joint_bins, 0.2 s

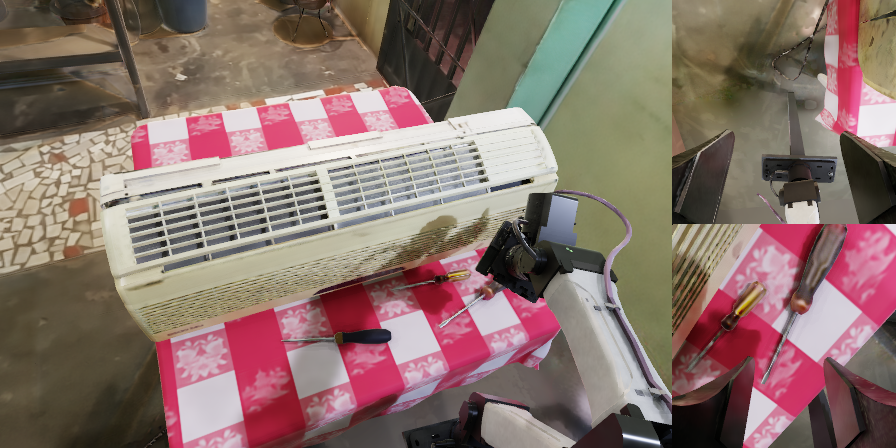R joints -23 65 49 -40 12 19, 239 -436 142, 43 -40 -81, -71 -70 -3, 57. L joints 12 84 111 -88 5 9, 269 360 326, 48 2 -88, 4 -100 0, 87. Camera -20 15 777, 54 -22 -81, -23 -97 11

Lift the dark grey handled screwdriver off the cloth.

127 133 116 144 136 140 166 128 128 128 128 128 128 255
